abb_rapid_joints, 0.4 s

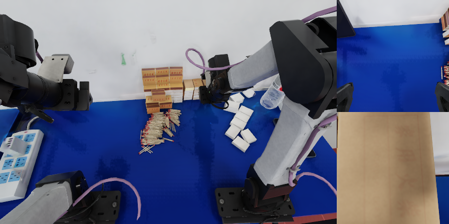R joints 9 105 47 0 2 4, 393 -171 16, 53 5 -85, 9 -100 0, 20. L joints 9 49 51 -59 4 7, 221 250 206, 55 1 -83, 1 -100 0, 88. Camera -86 7 546, 61 -2 -79, -3 -100 1
T_ROB_R: MoveAbsJ [9.3,104.8,47.1,-0.3,2.3,3.5], vmax, fine, tool0;
T_ROB_R: g_MoveTo 19.9;
T_ROB_L: MoveAbsJ [8.6,48.9,50.9,-58.8,4.5,6.8], vmax, fine, tool0;
T_ROB_L: g_MoveTo 87.6;

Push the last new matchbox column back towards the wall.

T_ROB_R: MoveAbsJ [10.6,95.3,42.5,-5.0,3.3,4.9], vmax, fine, tool0;
T_ROB_R: g_MoveTo 61.5;
